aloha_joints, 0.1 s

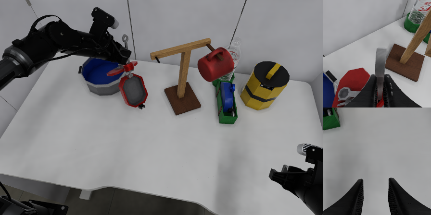R joints -11 44 -29 -3 43 4, 208 -339 204, 61 -10 -79, -15 -99 0, 25. L joints -13 99 -85 -32 39 38, 461 140 281, 59 -47 -66, -56 -82 8, 6. Camera 20 -46 716, 52 9 -85, 17 -98 0
[-0.224, 1.722, -1.489, -0.552, 0.681, 0.666, 0.06, -0.190, 0.765, -0.511, -0.057, 0.743, 0.064, 0.26]

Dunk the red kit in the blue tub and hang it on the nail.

[-0.304, 1.698, -1.406, -0.674, 0.675, 0.826, 0.00, -0.190, 0.765, -0.511, -0.057, 0.743, 0.064, 0.26]
